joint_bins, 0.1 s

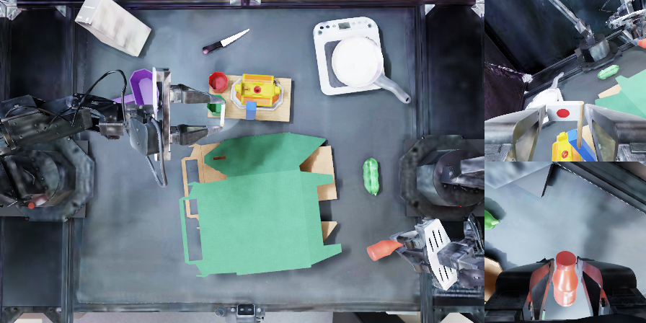R joints 80 -23 62 -32 55 -107, -147 -345 53, 9 41 -91, -88 -38 -26, 23. L joints 27 -18 45 67 -26 -30, 111 51 252, 3 -96 -26, -89 10 -45, 38. Camera 2 4 852, 4 1 -100, 0 -100 -1

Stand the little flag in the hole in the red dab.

128 128 128 128 128 128 29 132 133 124 129 123 126 112
